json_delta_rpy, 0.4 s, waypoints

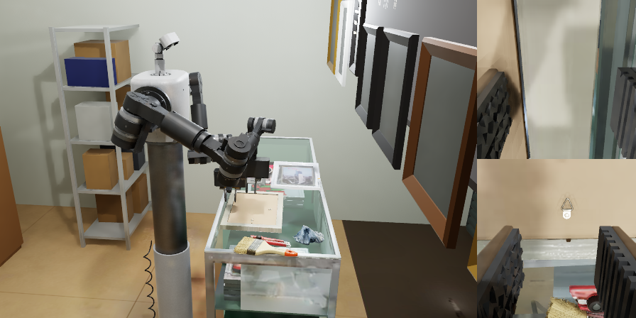R 404 -177 154, 0 -1 -100, 100 -4 0, 28. L 298 -14 33, 0 0 -100, -100 2 0, 38. Camera 511 -1779 877, -9 93 -34, 100 10 0

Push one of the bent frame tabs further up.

{"right": {"position": {"x": 1.8, "y": -11.8, "z": -56.4}, "rotation": {"roll": -0.3, "pitch": -0.3, "yaw": 0.4}}, "left": {"position": {"x": 0.8, "y": 0.3, "z": 18.6}, "rotation": {"roll": -0.2, "pitch": -0.1, "yaw": -0.1}, "grip": 0.56}}
